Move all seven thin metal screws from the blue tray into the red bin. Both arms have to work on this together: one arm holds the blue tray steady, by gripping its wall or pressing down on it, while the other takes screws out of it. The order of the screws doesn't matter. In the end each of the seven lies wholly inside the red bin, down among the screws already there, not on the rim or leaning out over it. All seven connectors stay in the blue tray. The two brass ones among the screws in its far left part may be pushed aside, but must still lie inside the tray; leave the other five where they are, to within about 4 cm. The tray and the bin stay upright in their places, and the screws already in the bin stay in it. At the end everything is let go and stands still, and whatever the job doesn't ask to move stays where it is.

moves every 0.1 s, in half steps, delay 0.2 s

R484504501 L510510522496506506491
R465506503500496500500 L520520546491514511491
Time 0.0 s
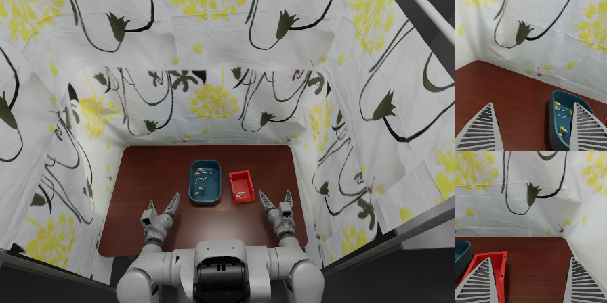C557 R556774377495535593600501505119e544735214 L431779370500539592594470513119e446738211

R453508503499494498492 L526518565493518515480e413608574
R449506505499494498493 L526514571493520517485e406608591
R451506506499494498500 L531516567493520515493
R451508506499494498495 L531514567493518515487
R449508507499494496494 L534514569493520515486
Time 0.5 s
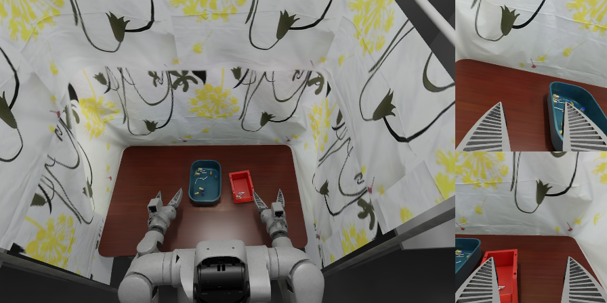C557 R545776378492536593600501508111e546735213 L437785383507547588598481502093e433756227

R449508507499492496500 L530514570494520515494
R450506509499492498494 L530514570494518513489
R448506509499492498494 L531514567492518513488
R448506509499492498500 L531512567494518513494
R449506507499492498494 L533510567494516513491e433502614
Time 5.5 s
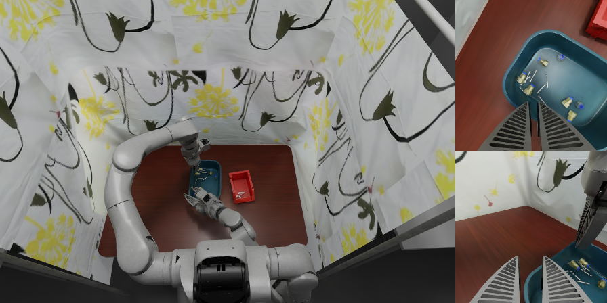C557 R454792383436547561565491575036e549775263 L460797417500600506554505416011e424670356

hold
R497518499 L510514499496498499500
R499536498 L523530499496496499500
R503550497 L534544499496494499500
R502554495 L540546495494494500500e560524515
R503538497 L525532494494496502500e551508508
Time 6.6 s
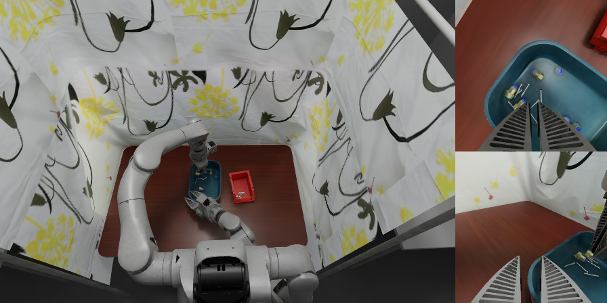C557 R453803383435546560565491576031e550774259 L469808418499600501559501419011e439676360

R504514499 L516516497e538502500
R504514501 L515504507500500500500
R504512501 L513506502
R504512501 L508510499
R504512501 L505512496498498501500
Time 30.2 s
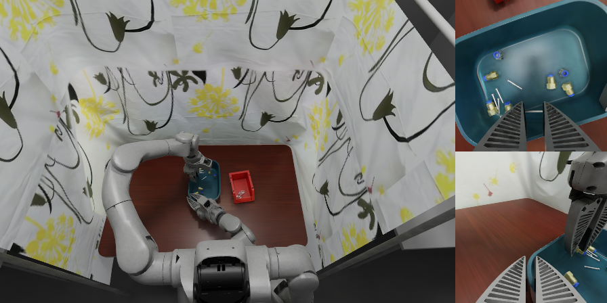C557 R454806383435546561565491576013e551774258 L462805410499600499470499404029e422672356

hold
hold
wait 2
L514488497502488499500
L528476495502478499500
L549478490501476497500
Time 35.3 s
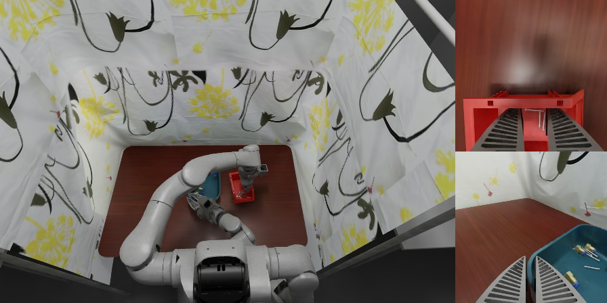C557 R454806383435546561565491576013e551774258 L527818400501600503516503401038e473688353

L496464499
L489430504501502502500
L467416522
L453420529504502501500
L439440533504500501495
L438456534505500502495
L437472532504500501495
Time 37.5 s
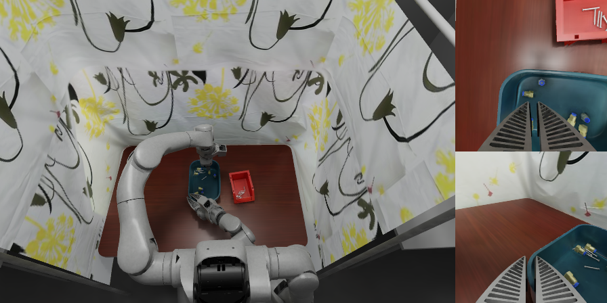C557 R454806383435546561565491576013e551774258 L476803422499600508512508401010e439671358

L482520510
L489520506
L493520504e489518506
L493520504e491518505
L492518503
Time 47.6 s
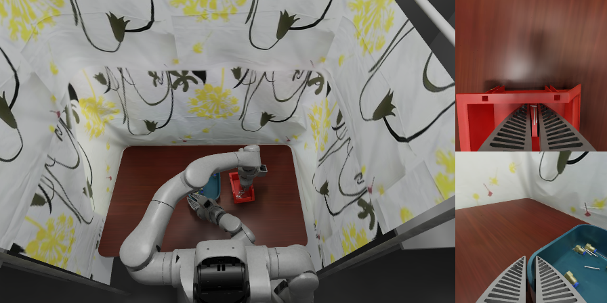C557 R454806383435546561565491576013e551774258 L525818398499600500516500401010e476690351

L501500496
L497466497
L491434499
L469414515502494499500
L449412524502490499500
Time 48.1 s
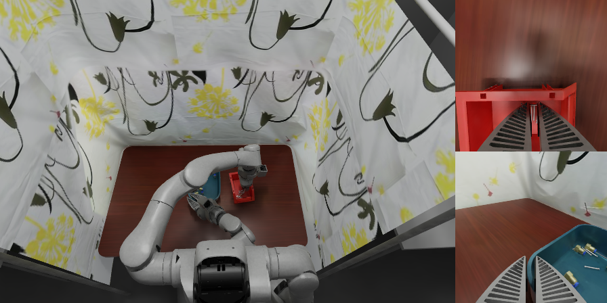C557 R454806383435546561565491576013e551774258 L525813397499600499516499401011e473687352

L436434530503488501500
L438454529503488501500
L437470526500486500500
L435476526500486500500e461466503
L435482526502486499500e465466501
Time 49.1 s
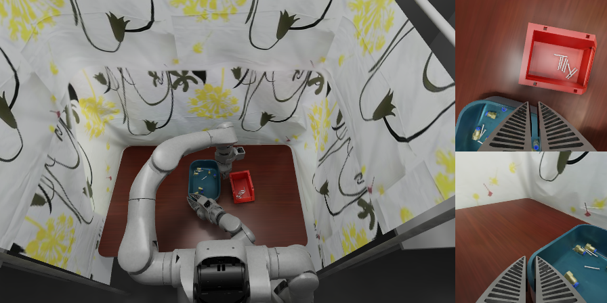C557 R454806383435546561565491576013e551774258 L495798407499600499536499407011e452672357

L432508523500484500500e482484498
L446500533504486499500
L443510530502484499500
L445520525502482499500
L465516516502486499500
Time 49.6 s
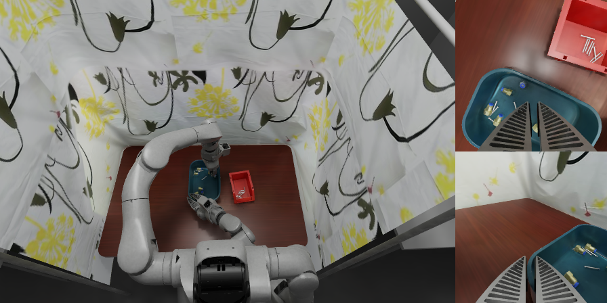C557 R454806383435546561565491576013e551774258 L479800412499600499547500412011e445671358

L475522508500488500500
L475528508500486500500e507510502
L475530506500486500500e509508501
L491510516504494499500
L498510511502496499500
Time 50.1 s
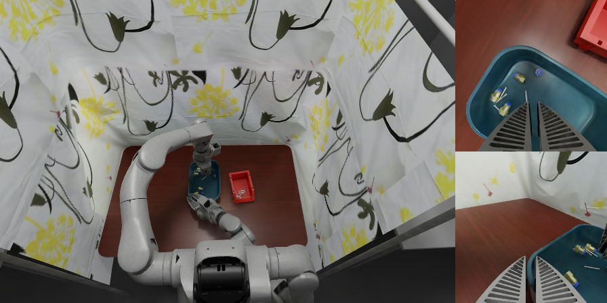C557 R454806383435546561565491576013e551774258 L471807414499600498558499419011e442674359

L498516507500494500500
L497520503500494500500
L496516501500494500500
L498512501e513500500
L499510503502496499500e515498499
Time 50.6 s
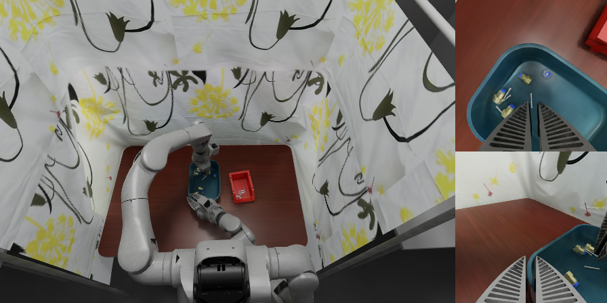C557 R454806383435546561565491576013e551774258 L471811415499600499561500421011e443676359

L506504511504496499500
L503506508
L499506504
L501504504
L501500504
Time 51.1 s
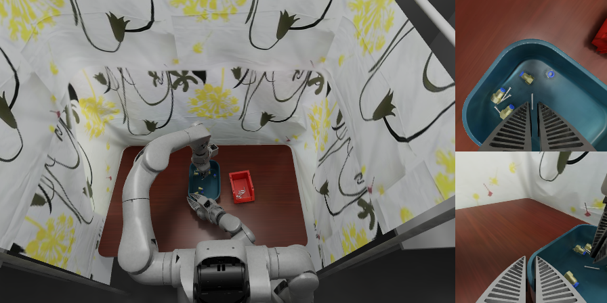C557 R454806383435546561565491576013e551774258 L470813415499600499563500423011e445677360

hold
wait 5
L499518503500498500500
L499536503500496500500
L500534500
L501522497
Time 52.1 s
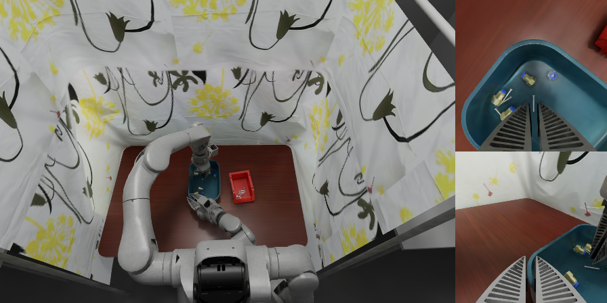C557 R454806383435546561565491576013e551774258 L470816416500600500565500424011e445679360

L502512499
L500508500
L500504500
L500504500
L498504501e514500497
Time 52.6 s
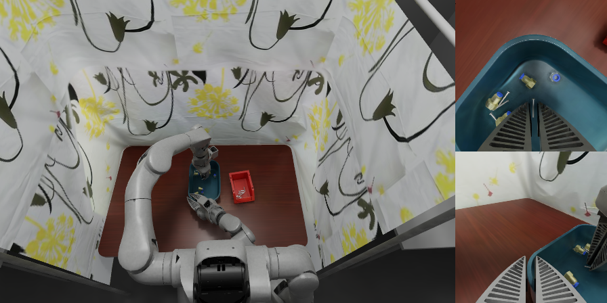C557 R454806383435546561565491576013e551774258 L470819416500600500565500424011e446682360

L498506501e515500499
L501502502500500500495
L501502502500500500495
L500502500500500500495
hold
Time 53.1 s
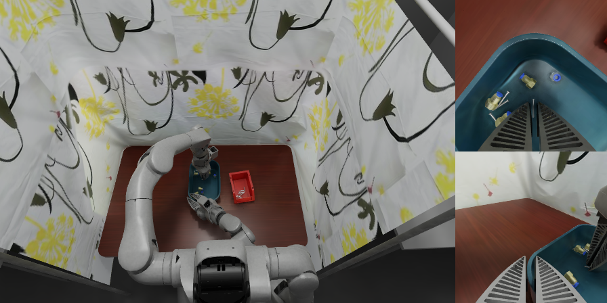C557 R454806383435546561565491576013e551774258 L470820416500600499565500424003e448681360

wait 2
L500494500
L500486500
L500466500
L499446498
L520420495
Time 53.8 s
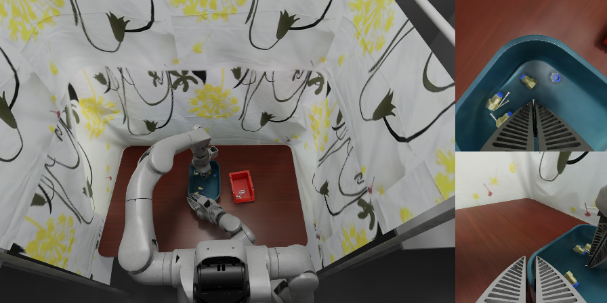C557 R454806383435546561565491576013e551774258 L470818416500600499565500424002e448679360

L539402489
L526434495
L506474500
L499494498
L499496498
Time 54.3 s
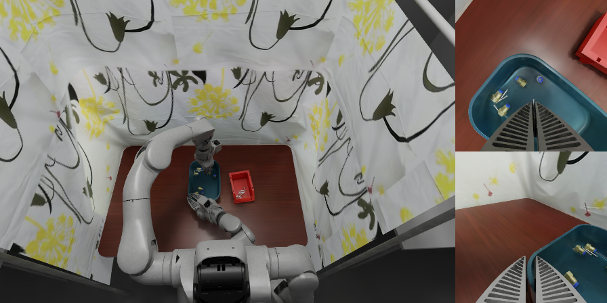C557 R454806383435546561565491576013e551774258 L475803415500600499565499424002e448670357

L499496498
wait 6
L519484494500504500500
L536468488500510500500
L556472483500514500500
L559482482501516502500
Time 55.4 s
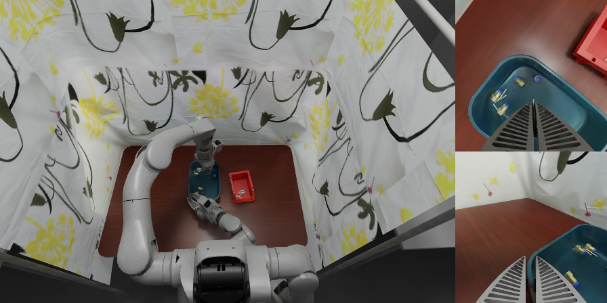C557 R454806383435546561565491576013e551774258 L479800413500600499563499423002e450669356

L563492481501516502500
L564494483501516502500e554494484
L565498480501516502500e555498481
L568498483502516499500
L569500481502516499500
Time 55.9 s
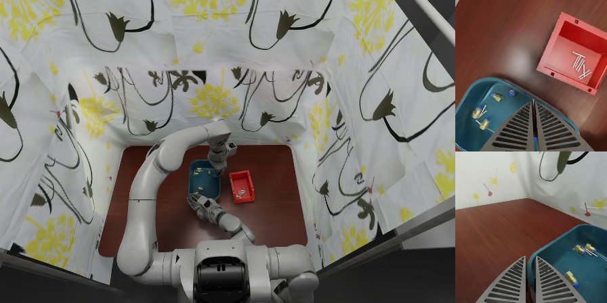C557 R454806383435546561565491576013e551774258 L494797407499600499552499415002e460667353

L568500483502516499500
L569500481500518500500
L567502479500518500500
L567510479500518500500
L565516480503518501500
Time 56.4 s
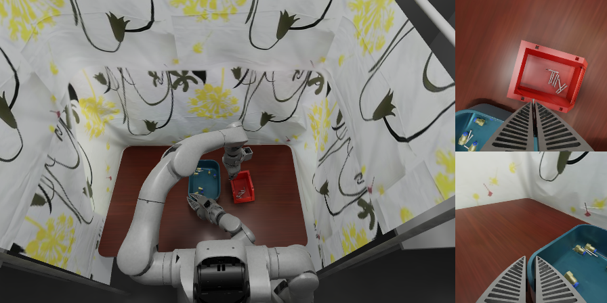C557 R454806383435546561565491576013e551774258 L511797402500600499540499408002e471670349

L552538484502520499500
L536556488500520500500
L515542495500512500500
L508540497500510500500e492530513
L499542504500510500500e487534519
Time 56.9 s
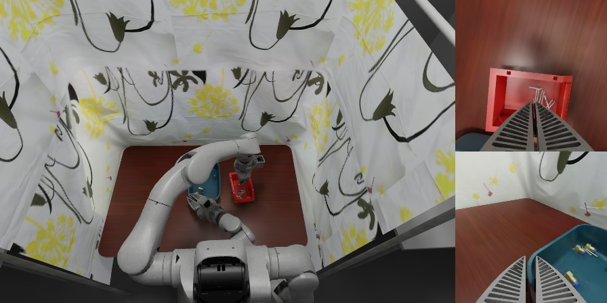C557 R454806383435546561565491576013e551774258 L522804398499600499527499404002e479676347

L494550494496506501500
L499532498500504500500
L500526500500506500500
L500524500
L499522503500504500500e489518510
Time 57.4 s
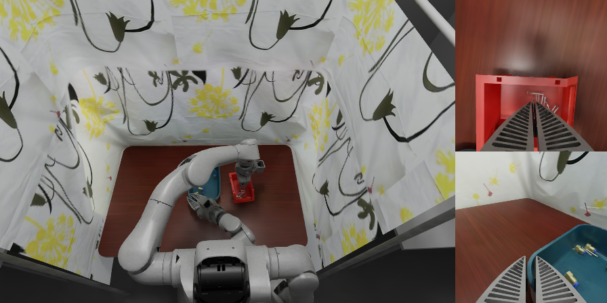C557 R454806383435546561565491576013e551774258 L522812398499600499521499402002e478682349

L501518502502504499500e486516513
L494520496498502501500
L494518500500504500500
L498516505
L499516503
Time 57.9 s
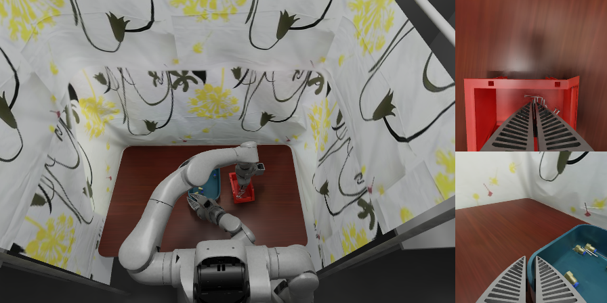C557 R454806383435546561565491576013e551774258 L522816398499600499518499402002e477685350

L499512503
L498506505
L498504507
L498504507
L498502505
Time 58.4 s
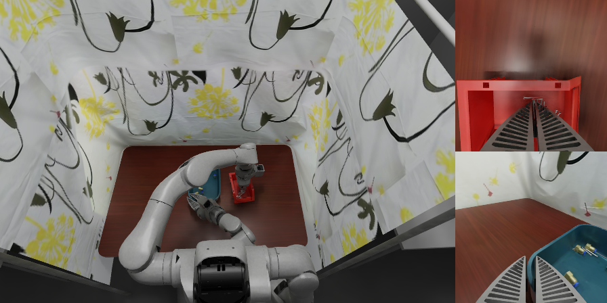C557 R454806383435546561565491576013e551774258 L522818398499600499517499401002e477686350

hold
hold
L499500503500502500511
L498500501500502500511
L500500500500500500507
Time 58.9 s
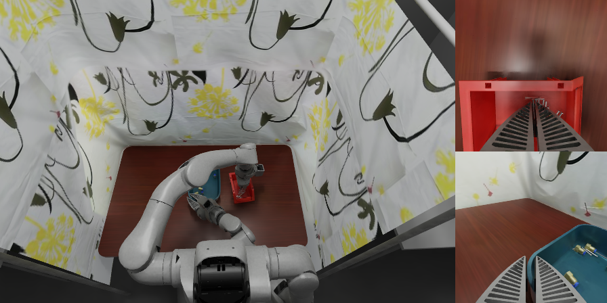C557 R454806383435546561565491576013e551774258 L522818399499600499516499401004e477686350

hold
hold
hold
L500468500500502500500
L500436500503504501500
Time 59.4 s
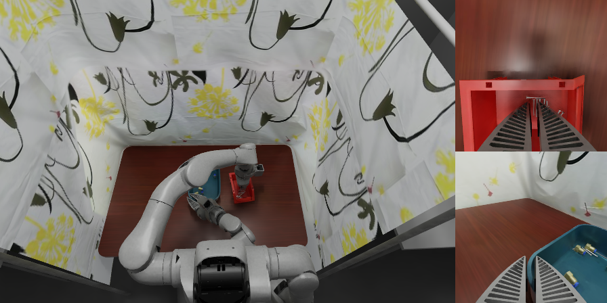C557 R454806383435546561565491576013e551774258 L521818399499600500516500401011e476684351

L483412512506504500500
L463406523507504502500e444426510
L446426533507502502500
L440454535
L437474538504502501500
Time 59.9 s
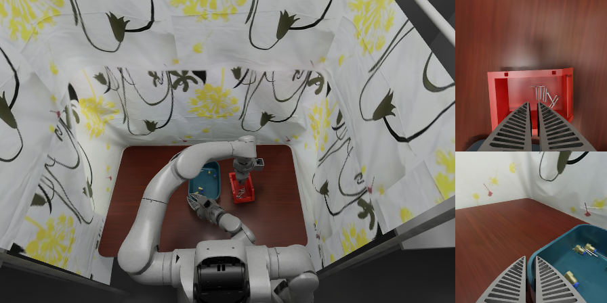C557 R454806383435546561565491576013e551774258 L517801401499600503512503401011e469673352

L438486540
L438494536504502499500
L439496538504502499500
L437498538504502501500
L439498538
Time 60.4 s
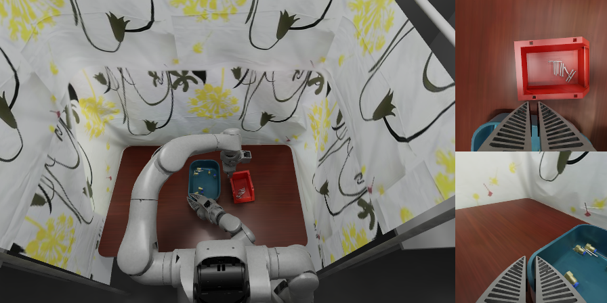C557 R454806383435546561565491576013e551774258 L501797410499600506511506401011e457667354

L440500535503502501500
L438502536504504501500
L440506535e455504509
L440510535
L444522528501502497500
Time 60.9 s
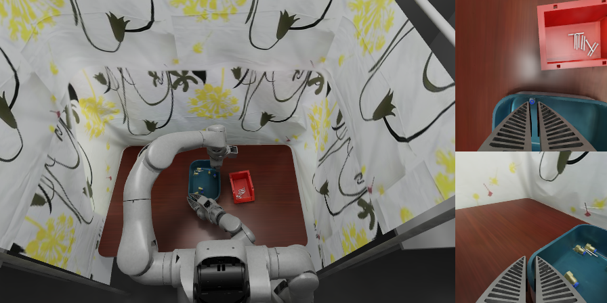C557 R454806383435546561565491576013e551774258 L486797420497599510508510401011e449666356

L445528529
L465520516
L475524513500500500500
L475532515
L475534513503500501500
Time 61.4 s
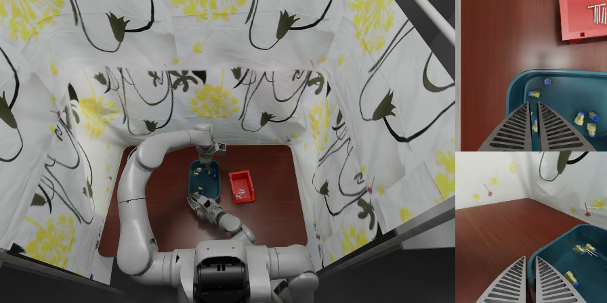C557 R454806383435546561565491576013e551774258 L475802425499599511507511401011e442669357

L485522505
L490522501
L494524502
L494524502
L494520502
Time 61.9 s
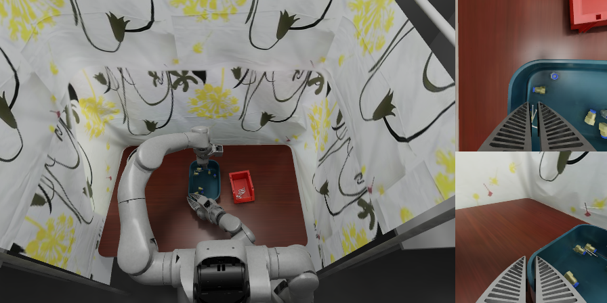C557 R454806383435546561565491576013e551774258 L472808427498599511507512401011e441672359

L496516501
L497514503
L497514503
L496516501
L496512501
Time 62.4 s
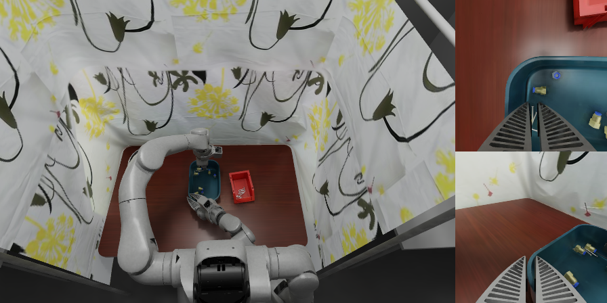C557 R454806383435546561565491576013e551774258 L471812427498599511508512401011e441675359

L498508501
L499504503
hold
hold
hold
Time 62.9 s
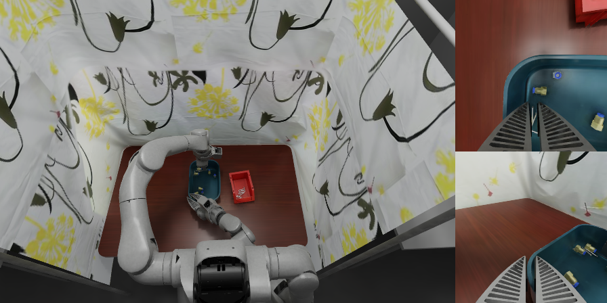C557 R454806383435546561565491576013e551774258 L471813427498599512508512401011e440676360

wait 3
L497504499498502494500
L496506499497504491500
L493506498496504489500
L495506498497502486500
L497518499497500491500
L498530501
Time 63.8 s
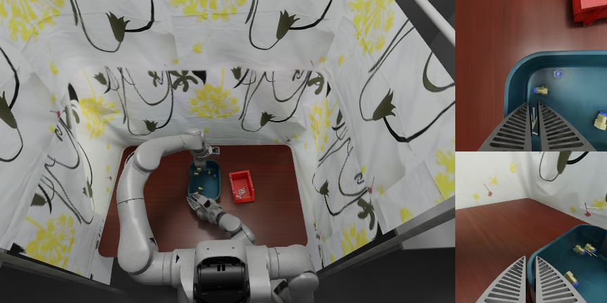C557 R454806383435546561565491576013e551774258 L471814428506599510505510401011e437677360

L500524500
L499514498
L496506499
L494506500
L496504501
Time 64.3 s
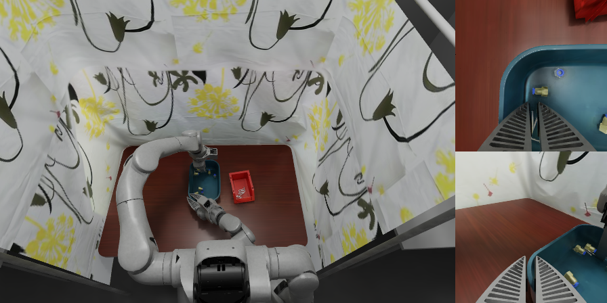C557 R454806383435546561565491576013e551774258 L470819428508599509506508401011e435680360

L498504501
L498504501
hold
L500502500
L501504502
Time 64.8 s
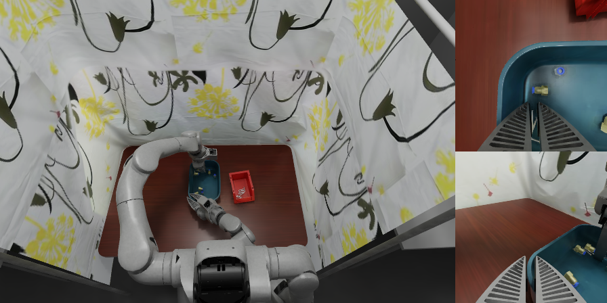C557 R454806383435546561565491576013e551774258 L470819428508599509506508401011e435681360

L501504502502500499495
L500504500503500501495
L499502503503500501495
L497498510
L497498503
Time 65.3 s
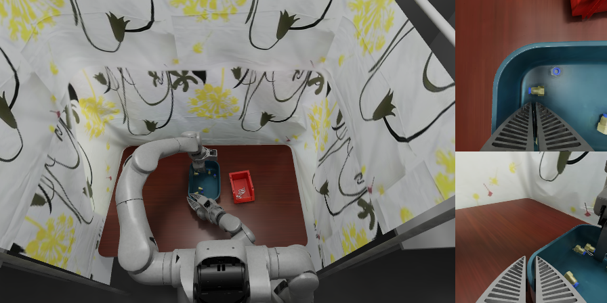C557 R454806383435546561565491576013e551774258 L470820427508599509505509401002e435680360

L498496501
L497490499
L496484499
L496464499
L494446496
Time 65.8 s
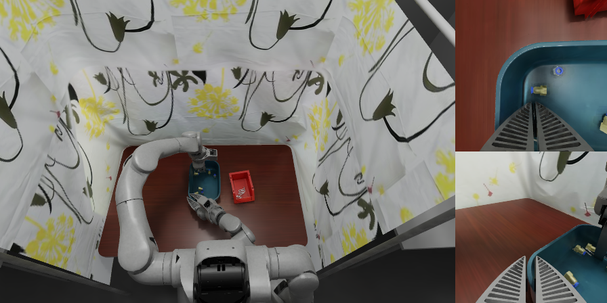C557 R454806383435546561565491576013e551774258 L469819427507599510505509401002e434678360

L511420483
L528402471
L523432482e480460486
L507470496e484490495
L492500496
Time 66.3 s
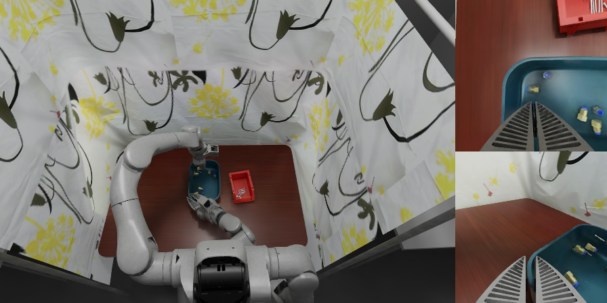C557 R454806383435546561565491576013e551774258 L473802424507599510505510401002e432669357

L499500496
hold
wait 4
L518486492
L539474485498498501500
L557476476
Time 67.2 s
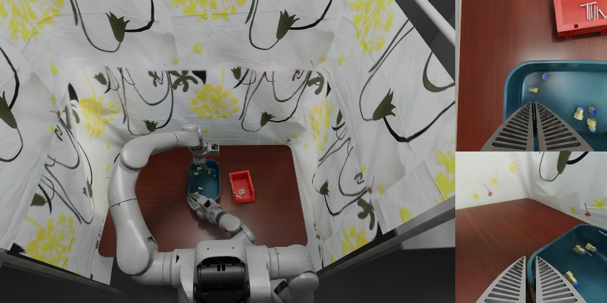C557 R454806383435546561565491576013e551774258 L473801423507599510506509401002e431668357

L563484474498498501500
L564492472
L566496471498498501500
L566502469496496501500
L566502471
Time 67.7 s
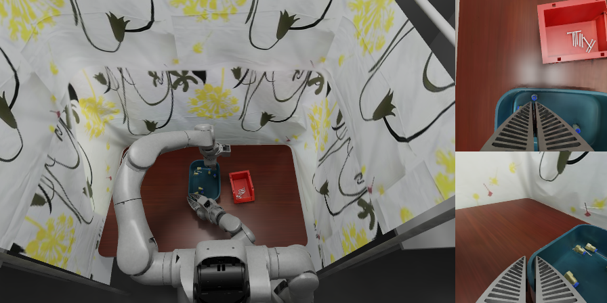C557 R454806383435546561565491576013e551774258 L488797417507599508507508401002e439666356

L566502469497498503500e542520505
L566504469e544522504
L561510469497496503500
L565506467
L567504467496498501500
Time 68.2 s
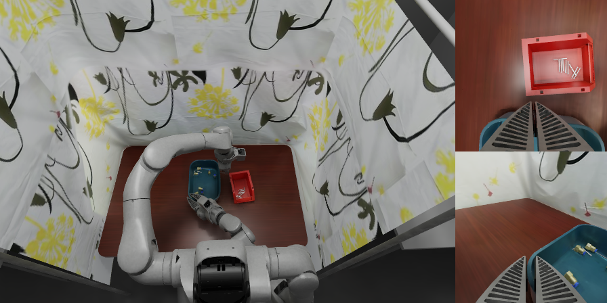C557 R454806383435546561565491576013e551774258 L505797410505600507510506401002e450670357

L567504467
L569508468496498501500
L567514469496496501500
L552536472
L537556477496496501500e552540486
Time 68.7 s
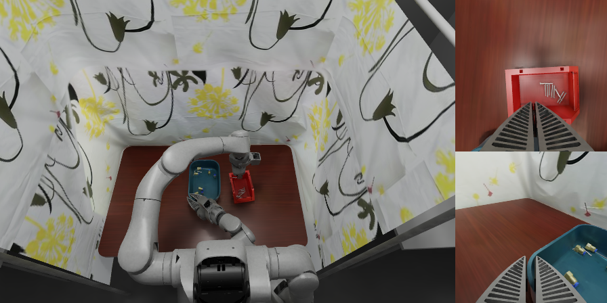C557 R454806383435546561565491576013e551774258 L520797404503600505512504401002e463674355

L518540485e539526489
L513536495
L506542498498500501500
L503544497
L504530499
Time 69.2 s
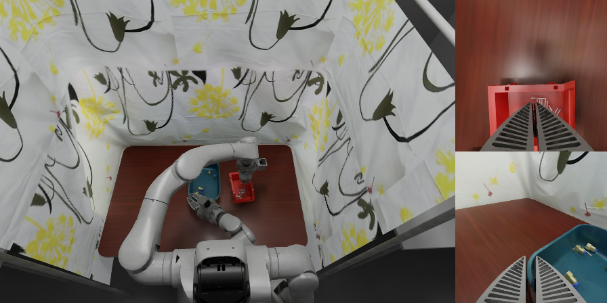C557 R454806383435546561565491576013e551774258 L525808401502600503514502401002e471680353

L502524499500498500500
L501524502
L500522500
L500518500
L501516504
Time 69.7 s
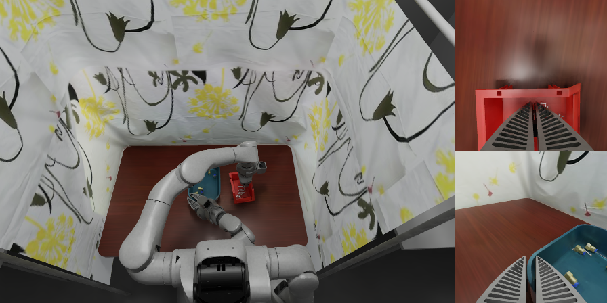C557 R454806383435546561565491576013e551774258 L525814400502600502515502401002e473685352

L501514504
L501514502
L501514502500500500500
L501512504
L503506501
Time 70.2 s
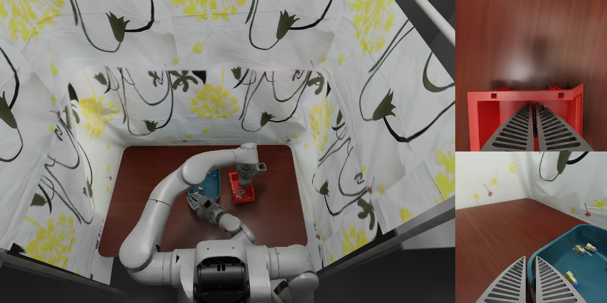C557 R454806383435546561565491576013e551774258 L525817400502600502515502401002e474687352

hold
hold
hold
L501502502500500500511
L501502502500500500511
L500502500500500500508
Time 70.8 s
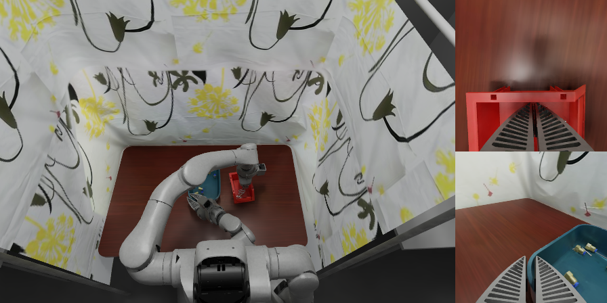C557 R454806383435546561565491576013e551774258 L525818401502600502516502401004e474688352

hold
hold
hold
L496466499500506500500
L490432501501514502500
